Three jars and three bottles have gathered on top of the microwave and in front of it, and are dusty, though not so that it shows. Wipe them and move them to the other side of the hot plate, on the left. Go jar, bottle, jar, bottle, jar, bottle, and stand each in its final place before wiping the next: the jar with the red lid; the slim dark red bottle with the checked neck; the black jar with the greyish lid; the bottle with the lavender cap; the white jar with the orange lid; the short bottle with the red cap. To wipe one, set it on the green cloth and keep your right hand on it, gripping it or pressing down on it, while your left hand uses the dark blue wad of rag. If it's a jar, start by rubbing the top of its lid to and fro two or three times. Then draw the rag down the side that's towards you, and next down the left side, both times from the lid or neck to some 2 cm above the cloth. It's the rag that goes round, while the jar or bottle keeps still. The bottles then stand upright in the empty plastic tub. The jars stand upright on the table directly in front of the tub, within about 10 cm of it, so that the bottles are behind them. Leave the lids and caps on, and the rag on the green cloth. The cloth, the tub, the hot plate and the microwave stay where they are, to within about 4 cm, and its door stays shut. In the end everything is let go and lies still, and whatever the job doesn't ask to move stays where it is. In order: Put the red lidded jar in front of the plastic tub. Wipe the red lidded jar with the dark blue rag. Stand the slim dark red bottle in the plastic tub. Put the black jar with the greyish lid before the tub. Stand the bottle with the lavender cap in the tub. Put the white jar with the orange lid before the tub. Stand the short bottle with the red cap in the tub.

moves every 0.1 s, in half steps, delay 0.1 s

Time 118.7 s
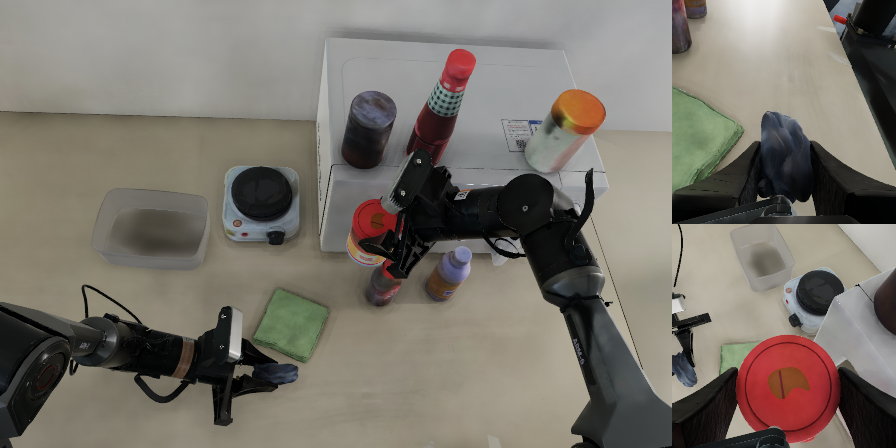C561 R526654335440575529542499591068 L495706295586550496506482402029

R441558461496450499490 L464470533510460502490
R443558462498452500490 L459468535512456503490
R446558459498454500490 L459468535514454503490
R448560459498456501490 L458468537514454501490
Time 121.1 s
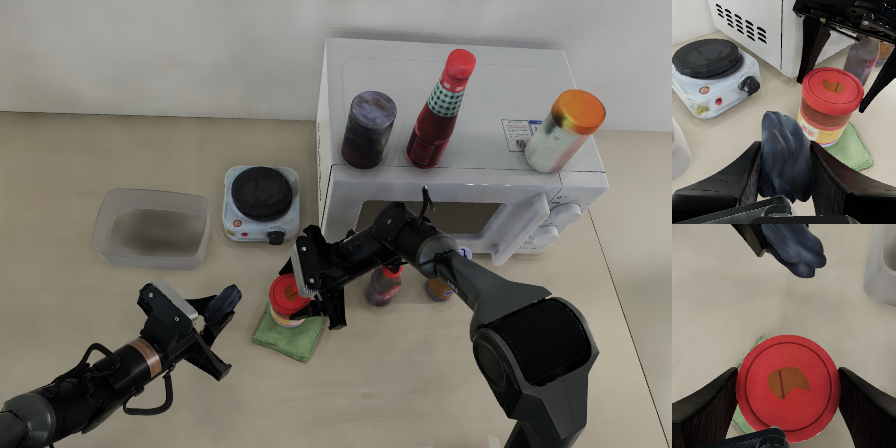C561 R500696324437576487476497597068 L475689316557549566576499435029

R500496475491492502490
R499494477491492502490
R499494477491494502490
R499494479493494503490
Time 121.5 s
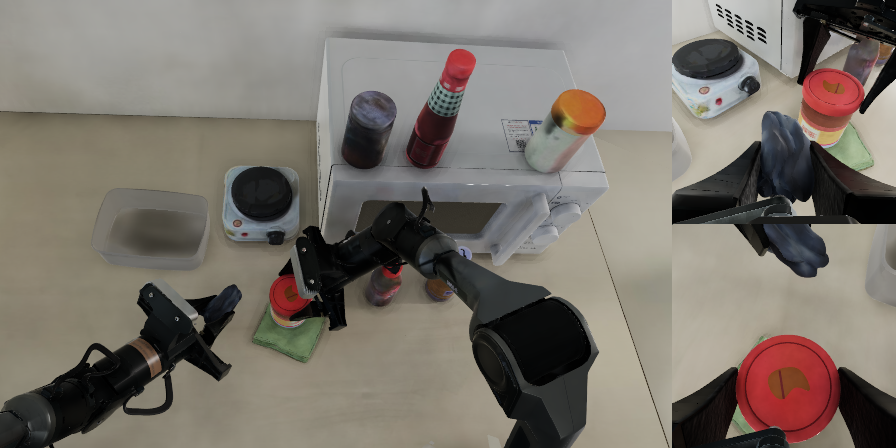C561 R500696324437576486475497597068 L475689316557549566576499435029

R500496484496496501490
R500496490
R501496494
R500496498
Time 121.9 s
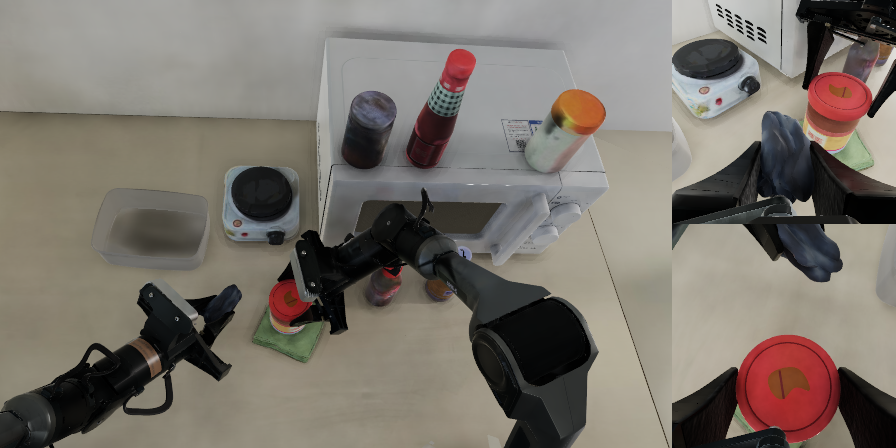C561 R500696322437576483473500596068 L475689316557549566576499435029

hold
hold
hold
hold
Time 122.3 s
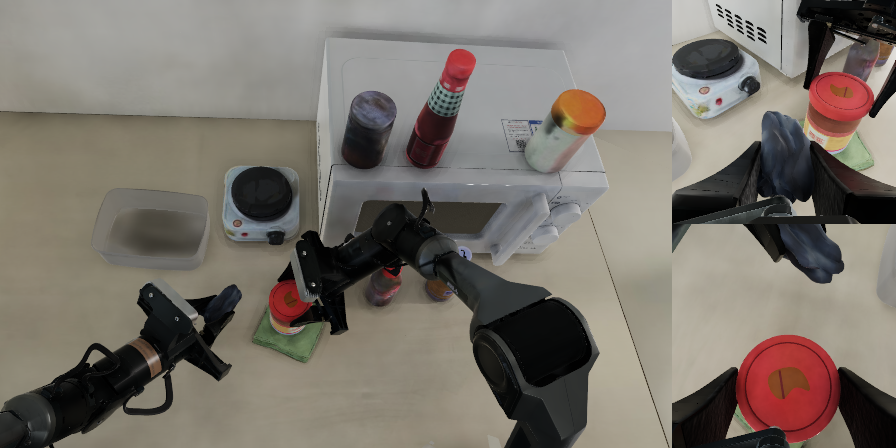C561 R500696321437575483473500596068 L475689316557549566576499435029

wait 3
R500510500 L528494503498508501490
R500518502 L557488503497516503490
R500522502 L579488506494524507490
R499522504 L586500508491526510490
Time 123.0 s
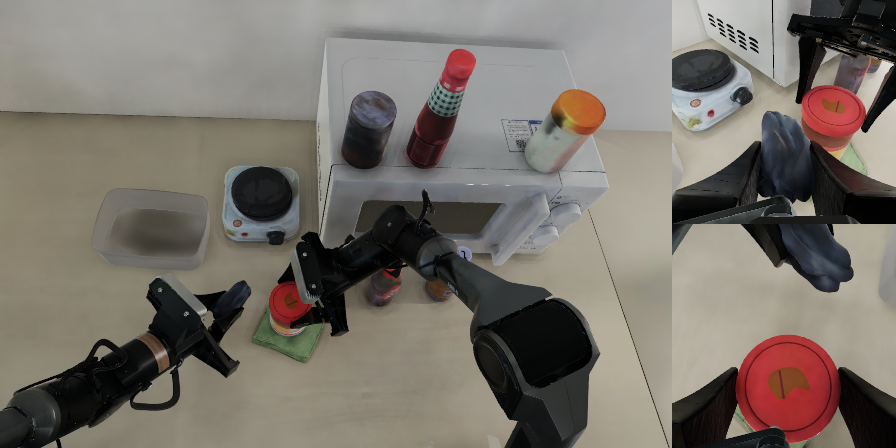C561 R500696321437575482473500596068 L481686317560548564573500432029

R499522506 L585508508489526512490
R503528503499500498490 L581524513489526512490
R506532499497500495490 L578536518491526512490
R506530499 L556536515491520510490
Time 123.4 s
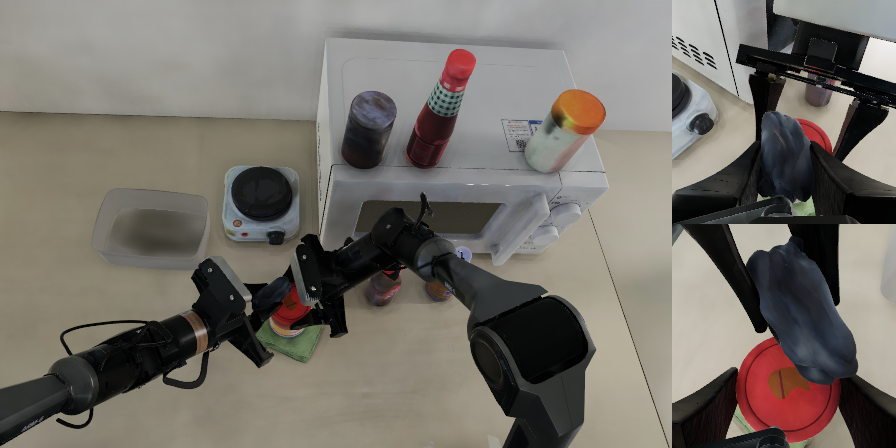C561 R500699321437575482473499596068 L495686320567552553562500422029

R508530500497500495490 L533538508494516509490
R511536498497500493490 L518542504494512509490
R511534498497500493490 L482536488496508507490
R511532498497500493490 L453524472497504503490
